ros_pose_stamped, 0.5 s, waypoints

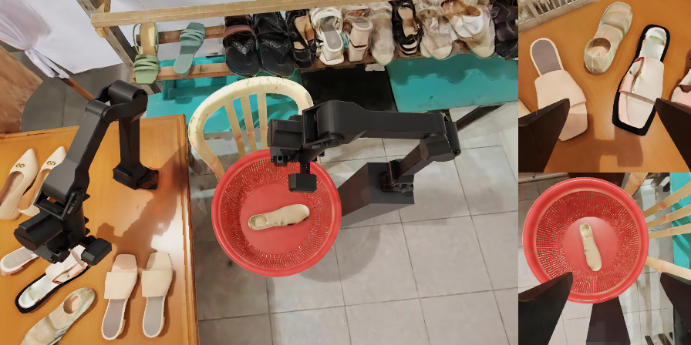R 1 -59 210, 1 21 -98, 100 -1 1, 86. L -240 512 135, -58 27 -77, 43 90 0, 86. Camera -229 16 921, 27 2 -96, 1 -100 -1
right_pose: {position: {x: 0.0014, y: -0.0593, z: 0.2096}, orientation: {x: -0.705, y: -0.702, z: -0.078, w: 0.069}}
right_gripper: {position: 0.0860}
left_pose: {position: {x: -0.2399, y: 0.5120, z: 0.1348}, orientation: {x: -0.205, y: -0.917, z: -0.074, w: 0.335}}
left_gripper: {position: 0.0860}

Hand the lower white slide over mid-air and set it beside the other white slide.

finished: true
